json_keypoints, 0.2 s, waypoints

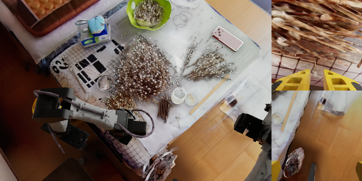R 274 -353 309, 43 1 -90, 0 -100 -1, 94. L 98 71 19, -1 1 -100, -14 -99 -1, 14. Camera -59 -77 1088, 33 17 -93, 45 -89 0
{"right": {"points": [222.1, -353.5, 417.0, 273.7, -295.6, 309.1, 273.8, -409.6, 308.2]}, "left": {"points": [98.7, 69.8, 138.8, 95.2, 54.4, 18.6, 100.0, 88.4, 19.0]}}

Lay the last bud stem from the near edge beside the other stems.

{"right": {"points": [222.0, -353.5, 417.1, 273.7, -295.6, 309.3, 273.8, -409.5, 308.3]}, "left": {"points": [101.5, 70.4, 137.0, 98.0, 54.6, 16.8, 102.4, 90.1, 17.3]}}
